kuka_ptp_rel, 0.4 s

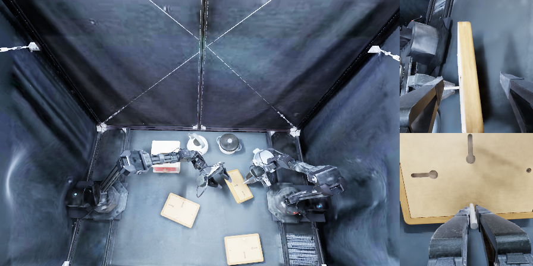R joints -69 -7 65 64 57 -144, 99 -257 46, -29 69 -67, 91 41 3, 5. L joints 24 38 -5 96 -52 -10, 73 -137 96, -53 -74 -41, -26 60 -76, 64. Camera -215 15 1235, 45 -2 -89, 1 -100 2

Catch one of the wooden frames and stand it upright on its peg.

R: PTP_REL {A1 -0.60, A2 0.37, A3 0.02, A4 -0.48, A5 -0.16, A6 -0.57}
R: GRIP(0.0)
L: PTP_REL {A1 -0.35, A2 4.41, A3 -5.35, A4 0.58, A5 0.23, A6 -1.28}
L: GRIP(64.1)
